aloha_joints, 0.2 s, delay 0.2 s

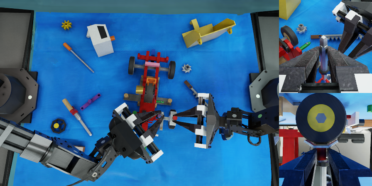R joints 29 1 59 55 -40 150, -79 -101 79, 12 87 -49, -99 12 -3, 12. L joints -30 21 15 -89 -63 55, -80 -37 163, 59 -77 -25, -79 -61 2, 10. Camera -136 20 657, 23 -1 -97, 1 -100 1
[-0.523, 0.366, 0.270, -1.559, -1.101, 0.964, 0.16, 0.502, 0.017, 1.028, 0.955, -0.698, 2.625, 0.20]

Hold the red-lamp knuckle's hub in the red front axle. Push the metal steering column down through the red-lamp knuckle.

[-0.518, 0.364, 0.270, -1.558, -1.100, 0.964, 0.00, 0.487, 0.026, 1.013, 0.938, -0.691, 2.638, 0.00]
